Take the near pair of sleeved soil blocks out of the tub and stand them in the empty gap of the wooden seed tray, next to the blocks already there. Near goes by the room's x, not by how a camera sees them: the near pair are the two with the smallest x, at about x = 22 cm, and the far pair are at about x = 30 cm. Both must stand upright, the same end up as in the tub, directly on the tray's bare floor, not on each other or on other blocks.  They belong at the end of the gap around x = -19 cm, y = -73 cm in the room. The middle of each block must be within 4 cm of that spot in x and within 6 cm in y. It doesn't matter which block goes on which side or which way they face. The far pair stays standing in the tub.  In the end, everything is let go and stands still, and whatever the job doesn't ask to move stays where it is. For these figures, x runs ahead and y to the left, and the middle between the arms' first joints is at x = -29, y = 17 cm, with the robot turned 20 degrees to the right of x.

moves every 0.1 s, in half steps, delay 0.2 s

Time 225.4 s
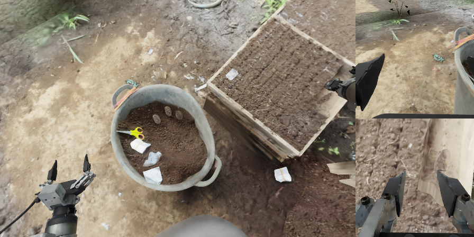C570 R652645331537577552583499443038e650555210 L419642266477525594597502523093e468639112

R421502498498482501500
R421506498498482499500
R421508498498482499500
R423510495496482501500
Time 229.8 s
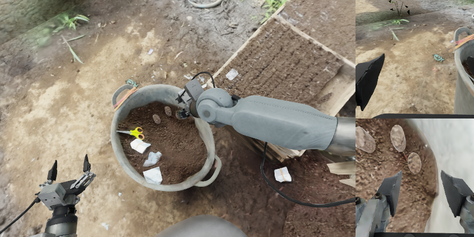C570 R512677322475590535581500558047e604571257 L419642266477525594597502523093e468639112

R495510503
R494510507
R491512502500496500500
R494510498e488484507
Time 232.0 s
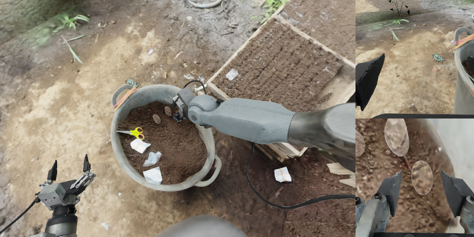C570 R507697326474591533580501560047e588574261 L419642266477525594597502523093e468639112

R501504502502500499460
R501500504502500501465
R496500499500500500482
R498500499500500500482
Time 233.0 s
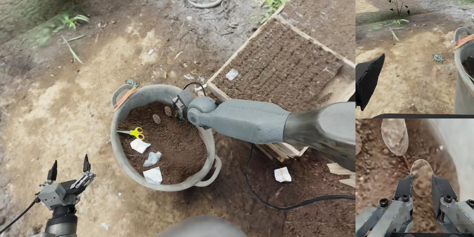C570 R507697326475591534580500560019e588572262 L419642266477525594597502523093e468639112

R500410500
R508394500501508502490
R515388500501514502490
R523388498502516501490
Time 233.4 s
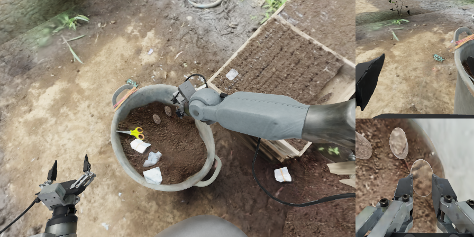C570 R510678327476591535583500556019e595563261 L419642266477525594597502523093e468639112

R528388497504518501490
R540410497504520501490
R549432495504520501490
R557458496502518501490e543468479
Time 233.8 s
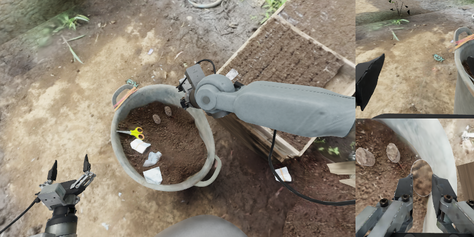C570 R518658327482590540590499543019e605555257 L419642266477525594597502523093e468639112

R559468496502516501490e540472478
R567480498502516499490
R568490496502516501490
R568496494502516501490
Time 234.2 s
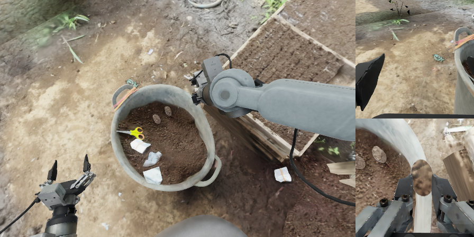C570 R530652327487589544595499531019e614551253 L419642266477525594597502523093e468639112

R570498495502518501490
R568498494502518501490
R570498495500516500490
R570498495500516500490
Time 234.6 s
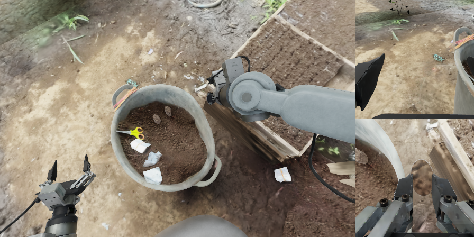C570 R543651326492588547598498520019e621551248 L419642266477525594597502523093e468639112

R571498497502516501490
R568500496502516501490
R570498497502516499490
R570498497502516499490
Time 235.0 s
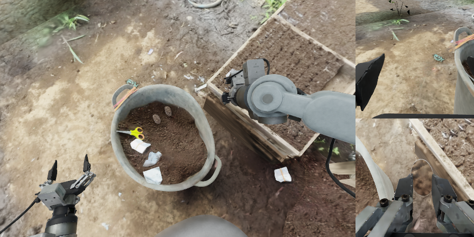C570 R559651326498588548600499507019e630551241 L419642266477525594597502523093e468639112

R570498497502518501490
R570498497502518501490
R570498497502516501490
R570500495502516501490
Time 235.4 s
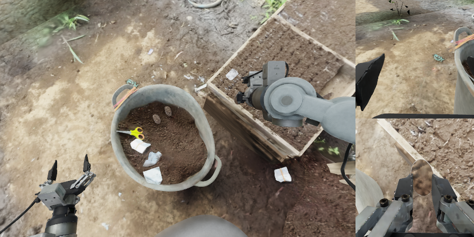C570 R572651326503587549600499496019e635552235 L419642266477525594597502523093e468639112

R572498496502516499490
R570498497502516499490
R569498499502518501490
R571498497502518501490
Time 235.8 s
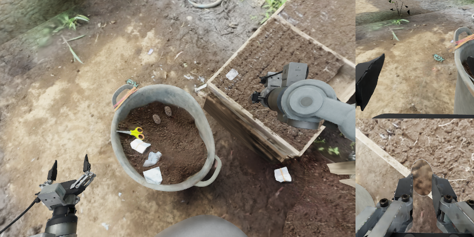C570 R588650325510586550599499483019e641553228 L419642266477525594597502523093e468639112

R575498499502518501490e522512467
R575498499502518501490
R573500498502518499490
R573500498501518498490
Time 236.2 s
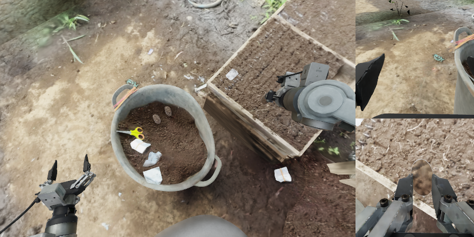C570 R602650325515585550596500471019e645554222 L419642266477525594597502523093e468639112

R574500496500516500490
R576500497502518501490
R573498498502518501490
R571498497502518501490
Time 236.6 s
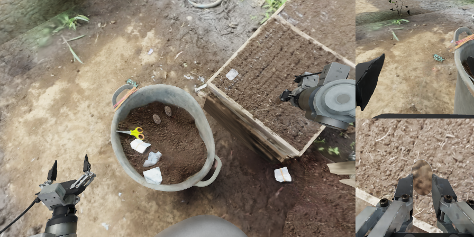C570 R616650324521585548592500460019e647555217 L419642266477525594597502523093e468639112

R575498499502518499490
R575498499502518499490
R575498499502518501490
R576498497502518501490
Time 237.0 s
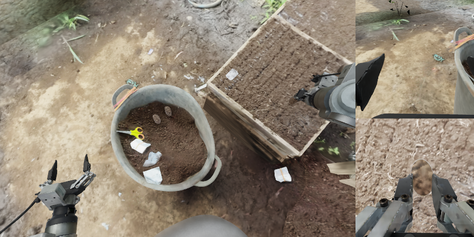C570 R631650324527584547586500449019e649555213 L419642266477525594597502523093e468639112

R575496499502518501490
R573496500502518501490
R573496500502518499490
R573498500504518499490
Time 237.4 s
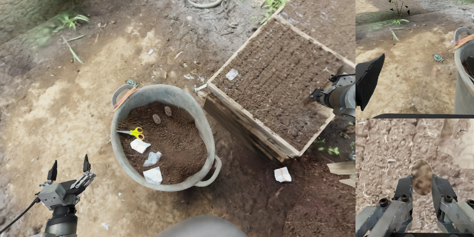C570 R643649323532584544580501440019e650556211 L419642266477525594597502523093e468639112

R573500498502518501490
R574512496500516500490
R571522497502516501490
R559544498500512500490
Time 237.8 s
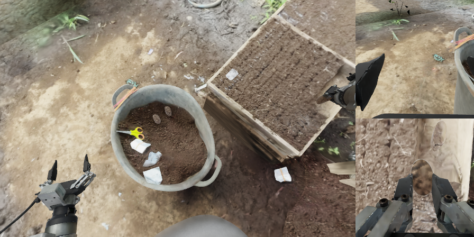C570 R659650324537583542571503430019e650556211 L419642266477525594597502523093e468639112

R545556502501508498490
R529560502
R519554499
R513544499
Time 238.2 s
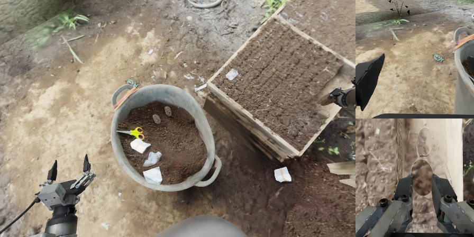C570 R666660325539582541568504427019e649556214 L419642266477525594597502523093e468639112

R509526498
R506522500
R506524502
R506524500
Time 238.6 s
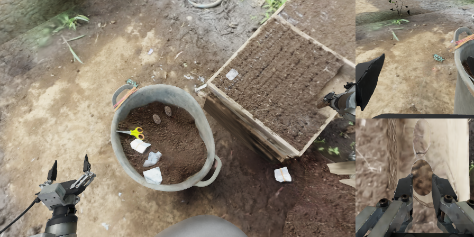C570 R667666326540582541568504427019e647556218 L419642266477525594597502523093e468639112

R507520498
R505518497e496514505
R504516499e497514503
R504516499
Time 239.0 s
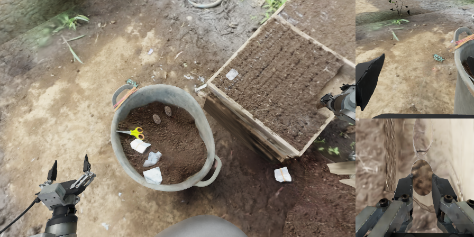C570 R667669326540582541568503427019e646557220 L419642266477525594597502523093e468639112

R504514501
R502510499
R503504497
R503502497
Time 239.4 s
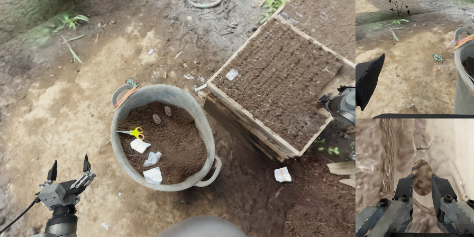C570 R668671326540582541568503427019e645558221 L419642266477525594597502523093e468639112

R502502499
R503502497
R501502496
R501502498
R502508499498502499490
R502514501
R502510501
R502506501
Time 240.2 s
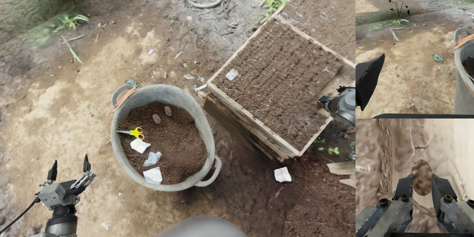C570 R668673326540583539567503426019e645558222 L419642266477525594597502523093e468639112

R504506501
R501508502
R501508502
R501506502
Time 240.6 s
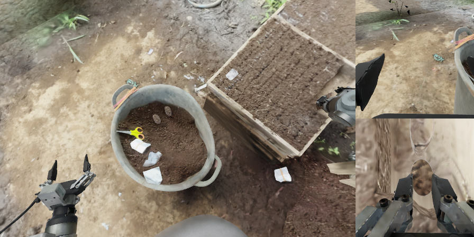C570 R668674326540583539567502426019e644559223 L419642266477525594597502523093e468639112

R500500500
R500500500
hold
hold
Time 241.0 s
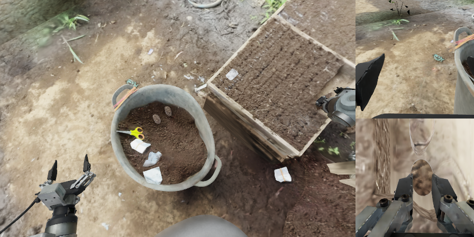C570 R668675326540583539567502426019e644559223 L419642266477525594597502523093e468639112

R500500500500500500519
R500500500500500500519
R500500500500500500516
R500500500500500500506
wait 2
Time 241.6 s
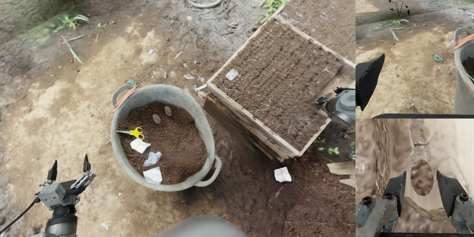C570 R668675326540583539567502426037e644559223 L419642266477525594597502523093e468639112

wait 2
R497482497
R493464494
R489438495
R483424493
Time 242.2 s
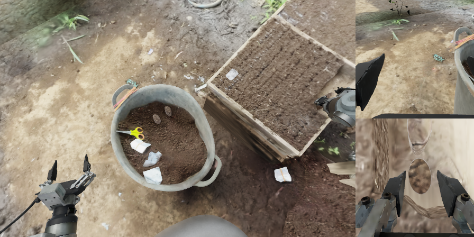C570 R668672325541583539567502426037e645558220 L419642266477525594597502523093e468639112

R478410490
R473402486
R471396485
R470394487
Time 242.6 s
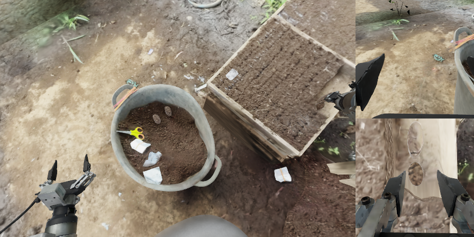C570 R666655321541583538567501425037e650556212 L419642266477525594597502523093e468639112

R481436495
R489478503
hold
hold
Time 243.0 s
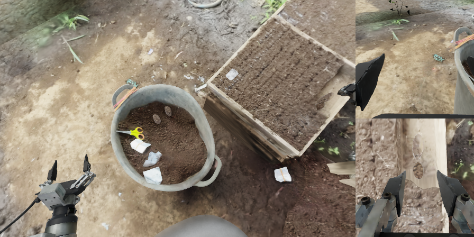C570 R662642320540583539567502426037e652555205 L419642266477525594597502523093e468639112

hold
hold
hold
hold
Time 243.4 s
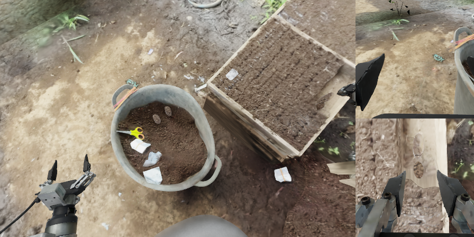C570 R662642320540583539567502426037e652555205 L419642266477525594597502523093e468639112

hold
hold
hold
hold
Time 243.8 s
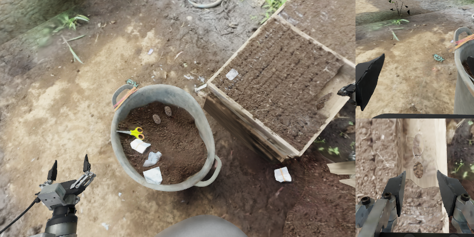C570 R662642320540583539567502426037e652555205 L419642266477525594597502523093e468639112

hold
hold
hold
hold
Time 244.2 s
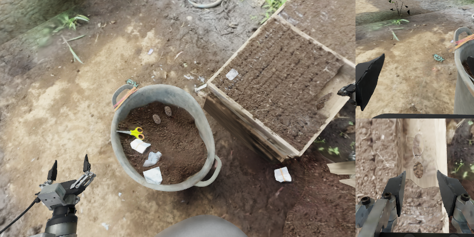C570 R662642320540583539567502426037e652555205 L419642266477525594597502523093e468639112

done
